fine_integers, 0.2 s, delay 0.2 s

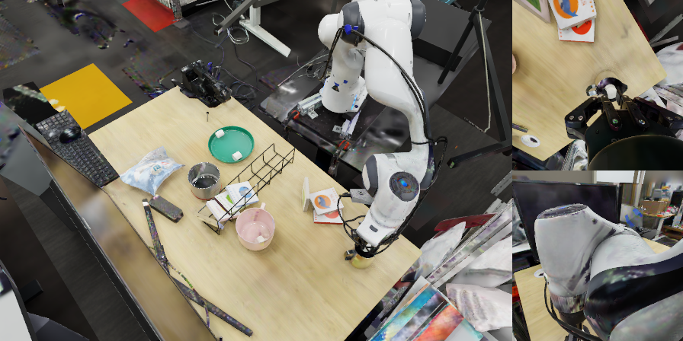R 509 429 104, -1 0 -100, -64 77 0, 24. Camera 1074 466 1150, -44 -37 -82, -65 76 0
50901,42942,10437,10648,-29476,-30,2430

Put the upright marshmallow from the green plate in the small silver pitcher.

51052,43117,9215,10633,-29487,-43,2438
